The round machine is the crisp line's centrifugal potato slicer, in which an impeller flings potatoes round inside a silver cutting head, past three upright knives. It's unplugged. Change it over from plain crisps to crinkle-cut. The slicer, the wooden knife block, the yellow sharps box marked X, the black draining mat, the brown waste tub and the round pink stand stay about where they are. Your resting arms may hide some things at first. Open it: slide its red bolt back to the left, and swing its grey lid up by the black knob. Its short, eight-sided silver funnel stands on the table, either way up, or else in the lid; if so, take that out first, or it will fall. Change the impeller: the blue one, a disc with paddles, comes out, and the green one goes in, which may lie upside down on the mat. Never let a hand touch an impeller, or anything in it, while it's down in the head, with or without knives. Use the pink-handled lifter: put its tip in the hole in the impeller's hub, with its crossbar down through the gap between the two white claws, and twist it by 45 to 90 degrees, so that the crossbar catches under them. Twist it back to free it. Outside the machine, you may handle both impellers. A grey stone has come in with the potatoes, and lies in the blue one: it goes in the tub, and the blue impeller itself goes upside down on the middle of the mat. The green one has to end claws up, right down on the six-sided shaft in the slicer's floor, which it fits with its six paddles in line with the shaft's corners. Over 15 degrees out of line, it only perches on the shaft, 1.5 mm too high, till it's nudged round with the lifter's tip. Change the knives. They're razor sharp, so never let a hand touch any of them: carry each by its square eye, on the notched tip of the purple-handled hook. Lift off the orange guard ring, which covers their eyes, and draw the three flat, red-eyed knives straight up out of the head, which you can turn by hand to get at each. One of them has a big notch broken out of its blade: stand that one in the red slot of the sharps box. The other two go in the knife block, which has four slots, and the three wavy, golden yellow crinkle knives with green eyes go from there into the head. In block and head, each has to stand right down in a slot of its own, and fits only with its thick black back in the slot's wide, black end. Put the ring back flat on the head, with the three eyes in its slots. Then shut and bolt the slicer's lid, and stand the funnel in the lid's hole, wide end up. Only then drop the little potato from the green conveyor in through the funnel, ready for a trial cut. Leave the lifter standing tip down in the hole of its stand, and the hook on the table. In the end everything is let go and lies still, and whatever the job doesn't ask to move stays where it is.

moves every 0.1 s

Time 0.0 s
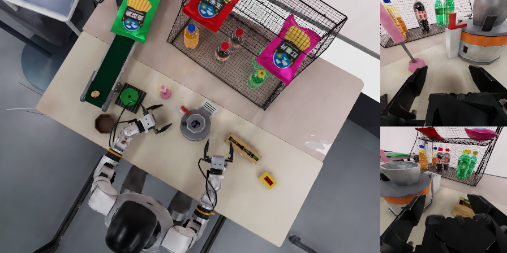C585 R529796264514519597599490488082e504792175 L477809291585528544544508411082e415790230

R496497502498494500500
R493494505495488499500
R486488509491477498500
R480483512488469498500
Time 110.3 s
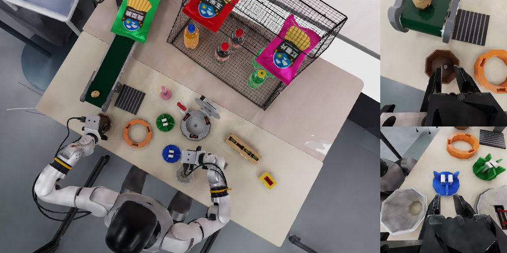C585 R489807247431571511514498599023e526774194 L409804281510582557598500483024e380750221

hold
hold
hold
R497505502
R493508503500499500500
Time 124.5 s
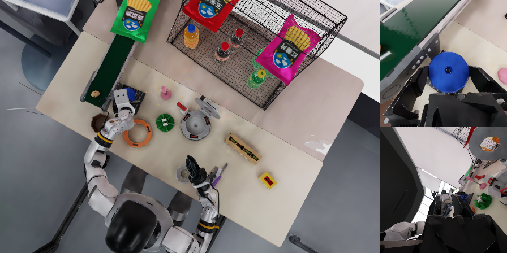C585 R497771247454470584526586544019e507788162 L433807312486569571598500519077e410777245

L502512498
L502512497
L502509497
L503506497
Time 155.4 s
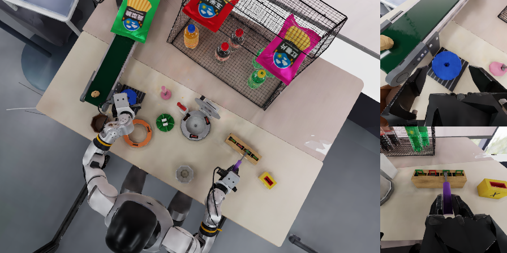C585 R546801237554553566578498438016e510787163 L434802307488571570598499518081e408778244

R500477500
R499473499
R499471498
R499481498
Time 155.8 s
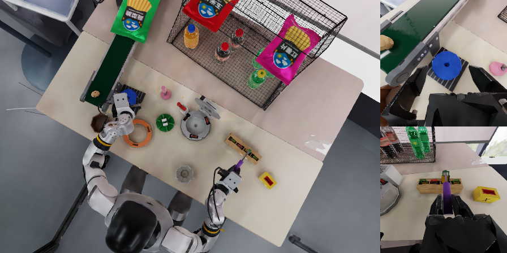C585 R546792237554552566578498438016e513787167 L434802307488571570598499518081e408778244

R500491498
R500499498
hold
hold
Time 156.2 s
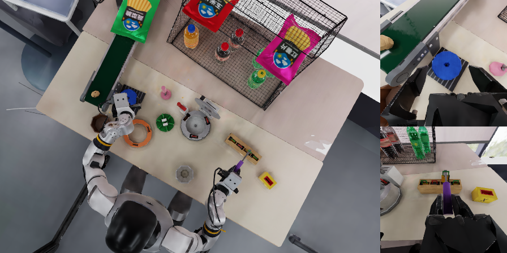C585 R546791237554552566578498438016e513787167 L434802307488571570598499518081e408778244

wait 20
R498498499500498499490
R495497498500496499490
R487492494500492500490
R480489491500488500490
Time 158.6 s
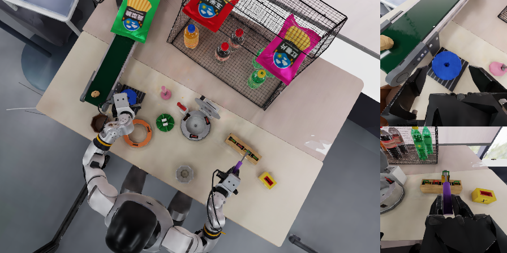C585 R544789236551551569582498442016e514786166 L434802307488571570598499518081e408778244

R474488494499482500490
R472489499499478500490
R474493508500476500490
R477498515500476501490e515484493
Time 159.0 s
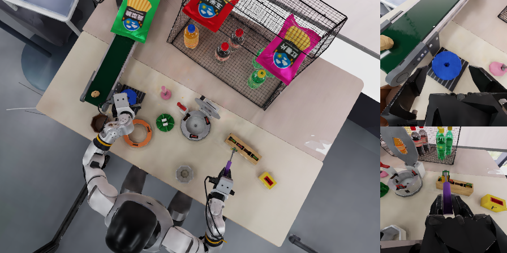C585 R534785237530551580594498466016e517782161 L434802307488571570598499518081e408778244

R482501519500477500490e517484498
R483503520499477500490
R483503521499477501490
R484503520499477500490
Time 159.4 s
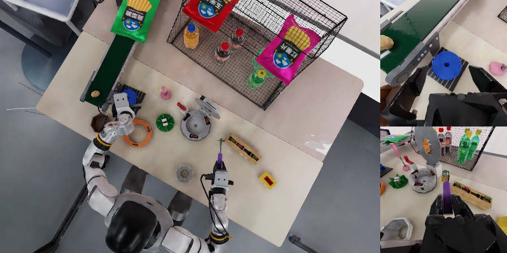C585 R527785244505551586600498495016e523776162 L434802307488571570598499518081e408778244

R484504520499478500490
R484503520499478500490
R484503520499478500490
R484504519499477500490
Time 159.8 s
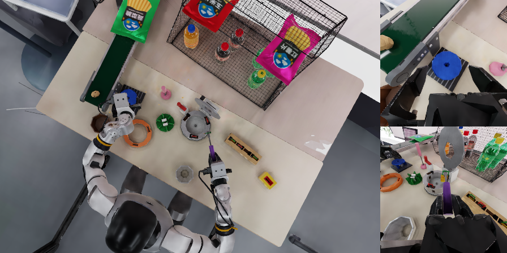C585 R519784251480551584597498524016e529772168 L434802307488571570598499518081e408778244

R485505518499477500490
R486504519499477499490
R486505519498477499490
R486505519498478499490
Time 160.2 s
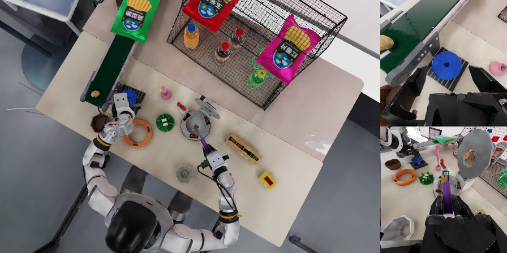C585 R512784258456550575586498551016e532769178 L434802307488571570598499518081e408778244

R490508523498479500490
R495509525499482500490
R500511523499486499490
R503510519499490499490
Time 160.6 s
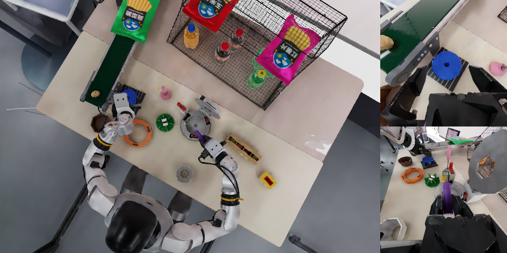C585 R509786267441550563572499569016e531768190 L434802307488571570598499518081e408778244

R505507516499493499490
R505504515500495499490
R505503512500496499490
R504501511500497499490
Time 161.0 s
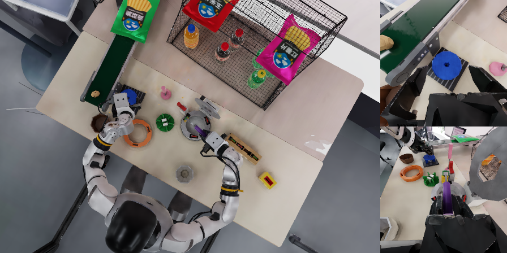C585 R509789271437551558567499574016e530767197 L434802307488571570598499518081e408778244

R504500509501498499490
R504500509501498499490
R503499509501497499490
R503498509
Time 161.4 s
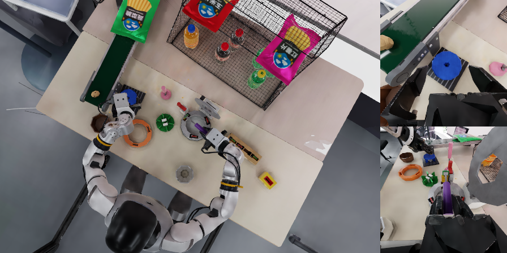C585 R509790274435552556564498576016e528767201 L434802307488571570598499518081e408778244

R503498506
R503498504
R502496503
R501495503
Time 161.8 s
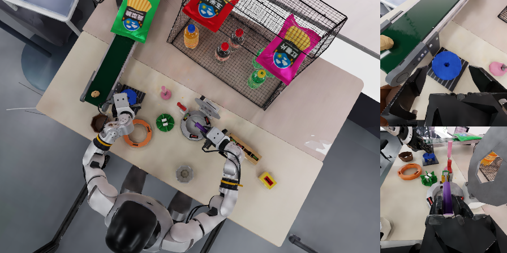C585 R510791275435552555564499577016e528766203 L434802307488571570598499518081e408778244

R501495502
R501495502
R501496502
R501497501
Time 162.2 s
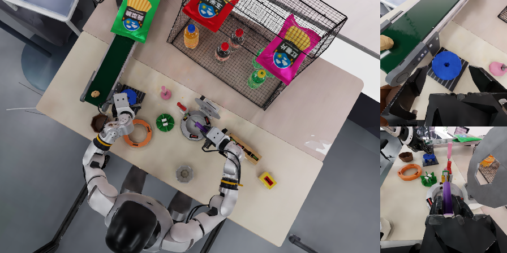C585 R510790275435552556564498577016e528766203 L434802307488571570598499518081e408778244

R501498501
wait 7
R500500499
R499500498
R499503498
R499507498
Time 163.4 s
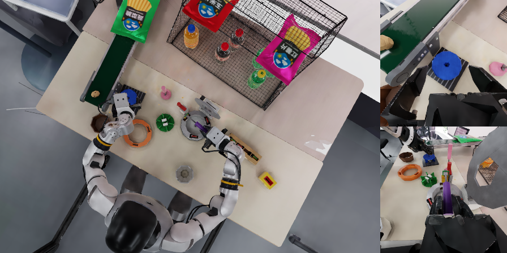C585 R510789275435552556564497577016e528766203 L434802307488571570598499518081e408778244

R500510499
R500511499
R500510499
R500507499
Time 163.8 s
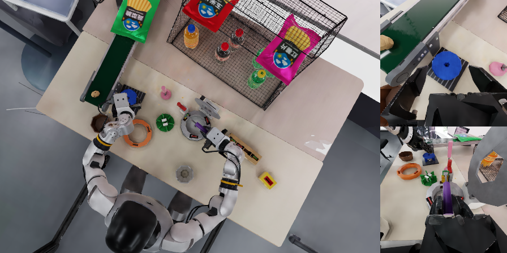C585 R510791275435551556564497577016e528767202 L434802307488571570598499518081e408778244

R499505499
R499505499
R499504499
R499504499
R499504499
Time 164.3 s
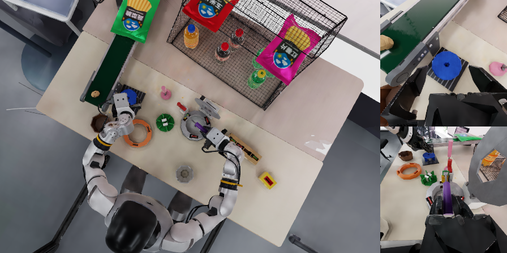C585 R510792275435551556564498577016e527767202 L434802307488571570598499518081e408778244

R500503499
hold
hold
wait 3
R500507500
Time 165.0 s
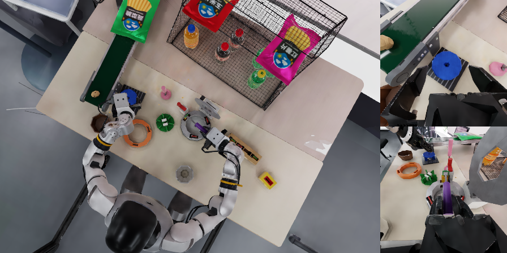C585 R510792274435552556564498577016e527768202 L434802307488571570598499518081e408778244

R500515500
R500519500
R501518500
R501515501
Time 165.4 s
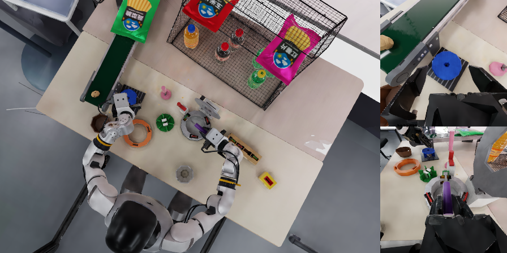C585 R510798274435551556564498577016e526769203 L434802307488571570598499518081e408778244

R502513500
R500508500
R500503500
hold
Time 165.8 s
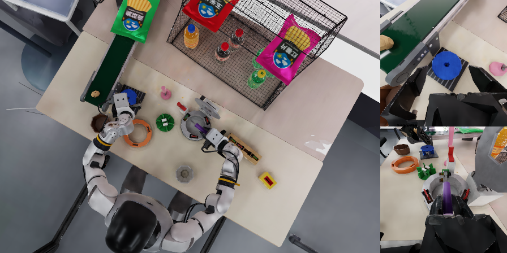C585 R510801275435551556564498577016e525770204 L434802307488571570598499518081e408778244

hold
R504501496
R508501492
R513499489
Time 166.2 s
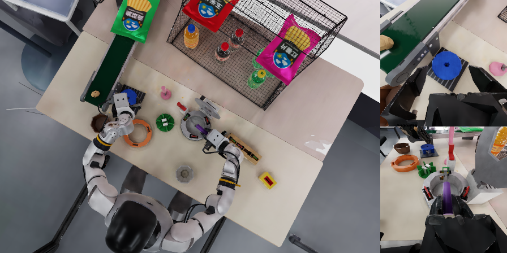C585 R511801273435552556564498577016e525770203 L434802307488571570598499518081e408778244

R515497488
R510495493
R504495497
R500496500
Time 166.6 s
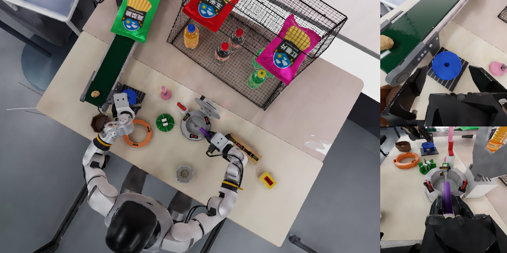C585 R514801271435553555564498577016e526770201 L434802307488571570598499518081e408778244

R501496500
R501497500
R501497500
R501498501
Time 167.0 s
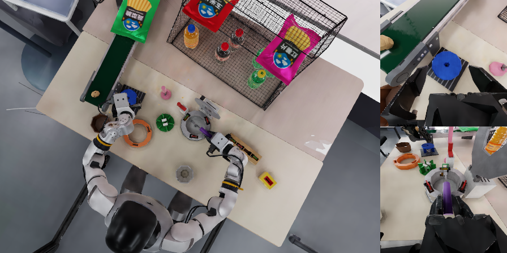C585 R515801271435552556564498577016e527770201 L434802307488571570598499518081e408778244

hold
hold
hold
hold
R505495493501505501490 L506500497502506499500
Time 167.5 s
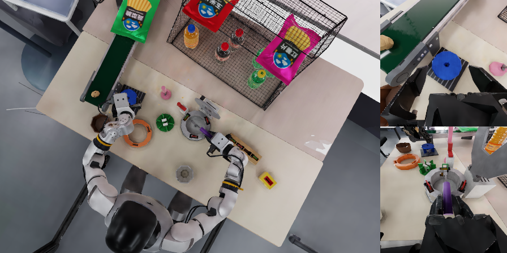C585 R515801270435552556565498576016e527770199 L434802307488571570598499518081e408778243

R510491487502511501490 L512500494504512497500
R519483474505523502490 L523499488507523494493
R520476467508530503490 L531497485510531491493
R523471461509534503490 L537496482511536490491
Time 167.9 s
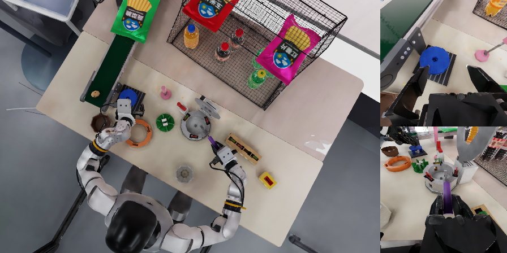C585 R523799259454549574584498554016e530772179 L442803302514565574599491490074e402778239

R524462465511535502490 L539494482512537490495
R529460464511536501490 L538494482512537492493
R530460463512536500490 L537496481512538494495
R533461462511537500490 L536498480511539496492
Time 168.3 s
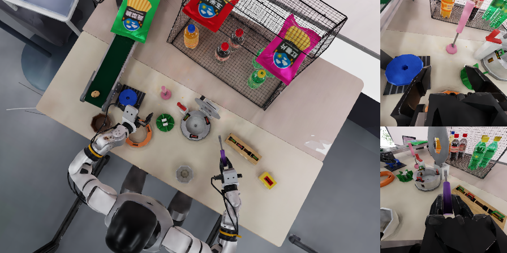C585 R533789244490540591599498512016e525769157 L456801295553552567582485445066e397775236

R534462461511538500490 L535499480510539498494
R528470467508530499490 L532501480509537501492
R523477474506523498490 L532501480509537503495
R513488485503513498490 L530502480509537506493
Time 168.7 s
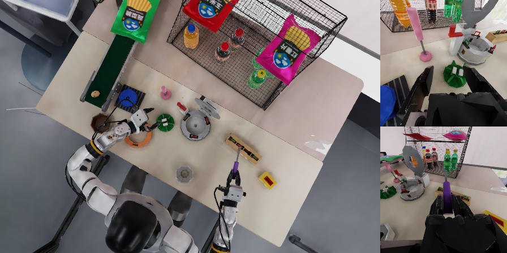C585 R542780234521531593598499478016e518768146 L469800288579545541549493413056e398772240

R506497492500506499490 L528504480508537508495
R502501496 L527506480507537512493
R502504496 L527506480507536513495
R502504496 L525510480506534517493
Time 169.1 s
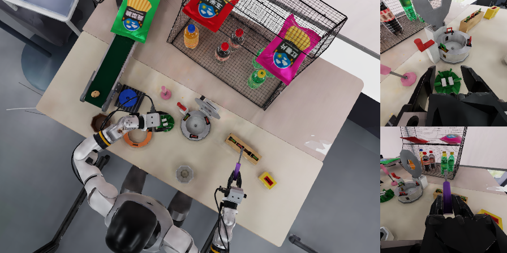C585 R543778234524530592597499475016e517768145 L481798281585552507505506400048e406768249

R502504496 L525510480506533519495
R501503497 L524511480505531523493
R501502498 L523511480504530525495
L522511481504528528493
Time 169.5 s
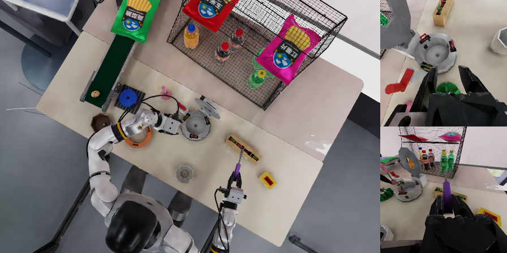C585 R543779233524531592597499475016e516768145 L492799273567571480462510408039e422762258

L521510483506527528495
L514511487505521524495
L509508493504515519500
L503505499502508511500
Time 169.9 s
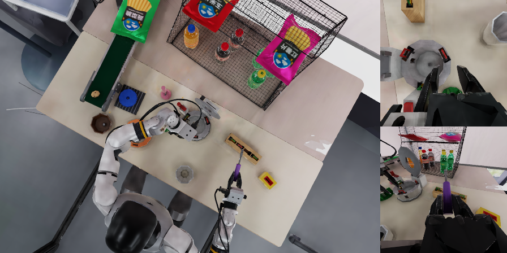C585 R543779233524531592597498475016e516768145 L498801268540587471439502421034e438756260

L501502501501503505500
L499500503
L502498501
L502498501
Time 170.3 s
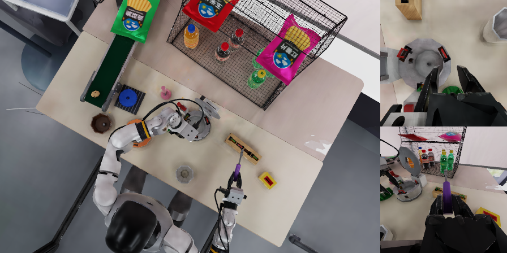C585 R543779233524531592597498475016e516768145 L498802268538588470438500422034e440756260

L502498501
L502498501
L502498501
L501499500
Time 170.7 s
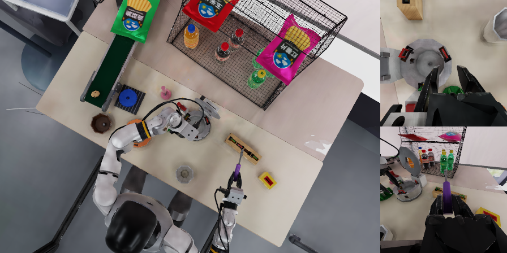C585 R543779233524531592597498475016e516768145 L498802269538588471438501422034e441756259

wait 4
L501506500
L501511499
L502517498
L502519498
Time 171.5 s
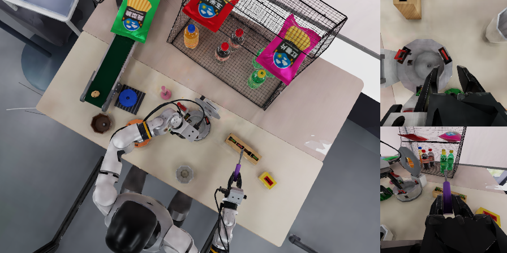C585 R543779233524531592597498475016e516768145 L499805268538588470437501422034e441757259

L502514498
L500508500
L499504500
L499503499
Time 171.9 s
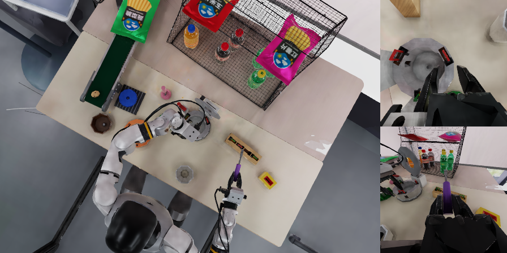C585 R543779233524531592597498475016e516768145 L500807268538588471438501422034e442758258

L499503499500501500466
L499503499500501500466
L499502499500501500481
L500502500500500500483
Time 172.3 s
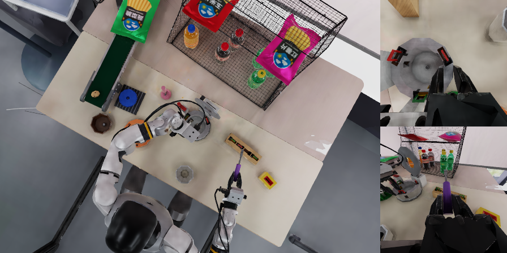C585 R543779233524531592597498475016e516768145 L499807267537588470437501422018e442758258

L500502500500500500483
L500502500500500500483
L501501500500497500490
L502501499500495500490
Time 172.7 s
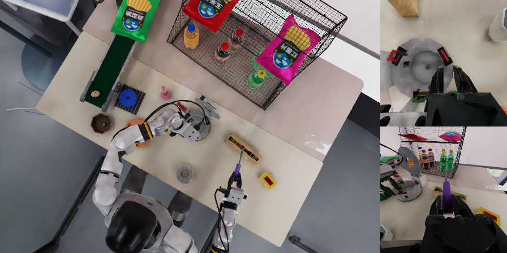C585 R543779233524531592597498475016e516768145 L499807267538588470437501422018e442758258

L505501497500487500490
L507501496500482500490
L509501496500478500490
L509501496500478500490
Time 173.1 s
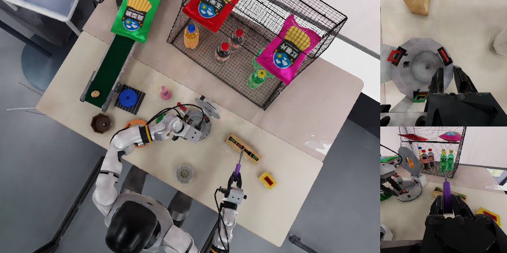C585 R543779233524531592597498475016e516768145 L502807266543588479454501411018e442759258

L509502497500477500490
L509502498500477500490
L509501499500477500490
L509502500500477500490
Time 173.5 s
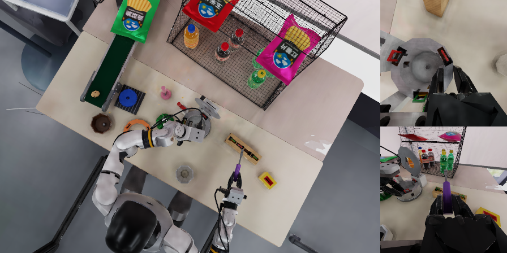C585 R543779233524531592597498475016e516768145 L505807266547588491479501402018e444762257

L507502501500477500490
L506502502500478500490
L505501501500485500490
L503502503500485501490
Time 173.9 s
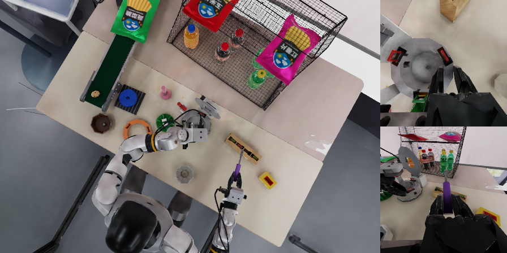C585 R543779233524531592597498475016e516768145 L508807266548588502501501400018e448766253

L505502501499484501490
L503502503500486501490
L501502503500490501490
L502502500499493500490
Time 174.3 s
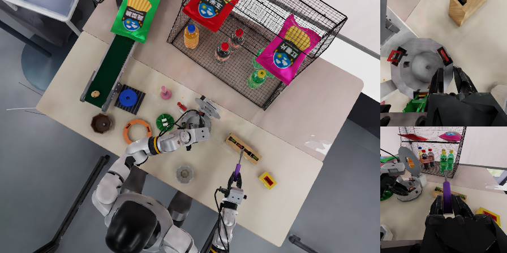C585 R543779233524531592597498475016e516768145 L510807267547588508516501401018e451767251

L500502501500495501490
L499502501
L499502499
L499502500
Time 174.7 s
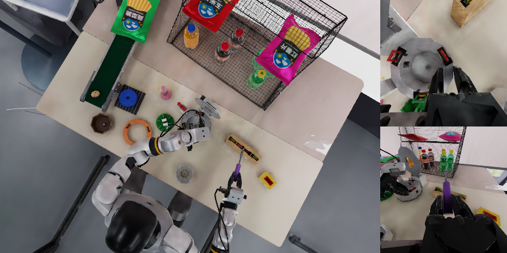C585 R543779233524531592597498475016e517768145 L510807267547588510519501402018e452768250

L499502500
L498502500
L498502499
L499502499
L499502499
L499502499
L499502499
L499502499
L498502500
R492500506499500501490 L498502500500500501516
R483500512498501501490 L499502499500500500516
R466508523496501502490 L498496498500500500514
R454517530494501503490 L498487498
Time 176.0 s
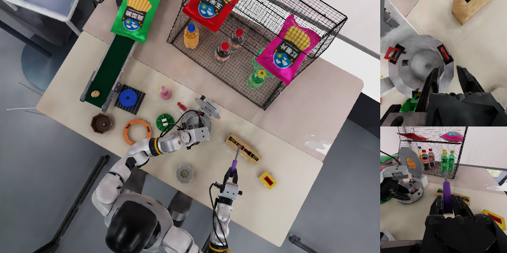C585 R538779238527532591596497472016e519771150 L509808267546588510520501402033e452768250

R447527533492500504490 L499473506500500498500
R446534532490500505490 L500462515501499497500
R445538531489500505490 L504454530501497495500
R444538530488500504490 L507453537501496494500
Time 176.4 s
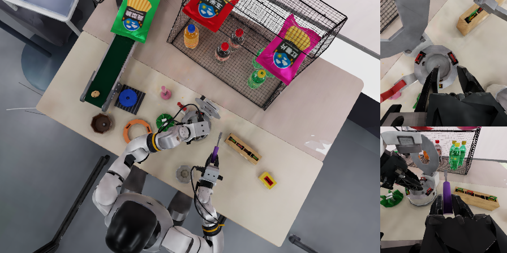C585 R521787251527540588595500470016e519781167 L510795274549586515522504403033e452761253

R446536530489500502490 L502456541502494492500
R448536530489500500490 L497462536503494491500
R455531529491499500490 L478473526504491488500
R461526529493499499490 L464478517506490485500
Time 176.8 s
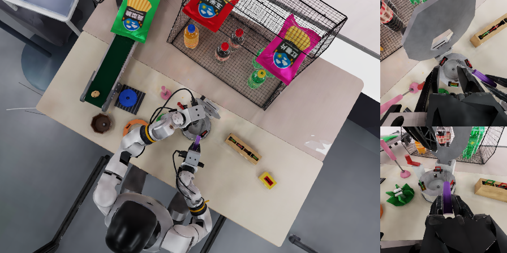C585 R505798262528550582595500468016e511789183 L505785287554581523533505406033e446756257

R478516522496499499490 L448482506509488481500
R488507516 L442481501511488480500
R496500508 L439481496511489479500
R494497505 L444479493512491478500
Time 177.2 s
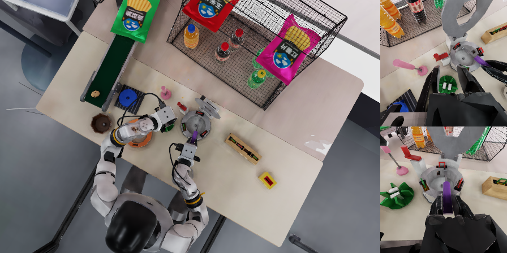C585 R503802266529552580594498467016e508790188 L482785288563567540550506413033e424771253

R493496503501497499490 L440482497512488479500
R492496503501497499490 L439480500514487479500
R492496503501497500490 L439479501515488479500e431506441
R492496503 L439479501515488479500e441501432
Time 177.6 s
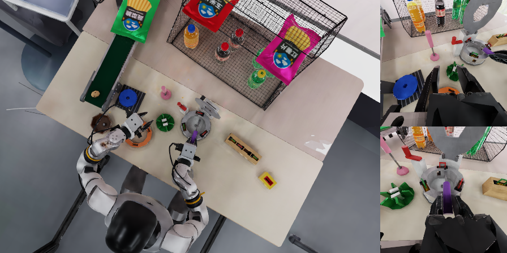C585 R503802266529552580594498467016e508790188 L459786286566549557565501424033e401779236

R493497502 L452479503514490483500
R495498502 L464478504513492486500
R497498501 L481482505510496493500
R498498501 L491489503505499497500
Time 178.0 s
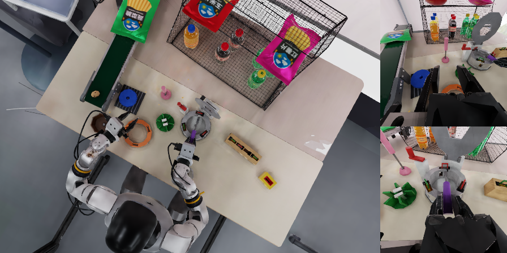C585 R502801267528552581595498469016e508790189 L447781287566532568572499431033e393779221

L498494501
L498498500
L498499500
L498499499
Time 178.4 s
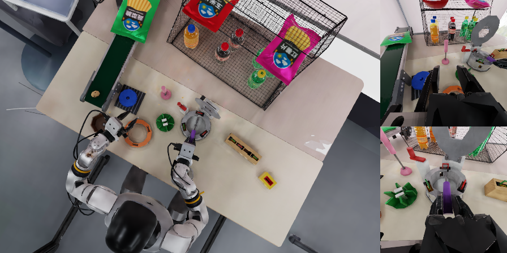C585 R501801267527552581595498469016e508790189 L447780288566530568572499431033e393779221

hold
hold
hold
hold
R501500503499501500490
